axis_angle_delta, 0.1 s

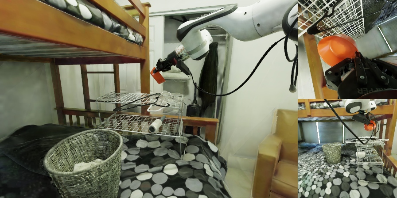R 837 26 541, 69 48 -54, -35 87 34, 5. Camera 82 521 556, 84 -50 -21, -51 -86 0

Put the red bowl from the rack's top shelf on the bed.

position: -1.3 0.4 -0.1; rotation: -0.61 0.55 -0.57 2.6; gripper: 0.0
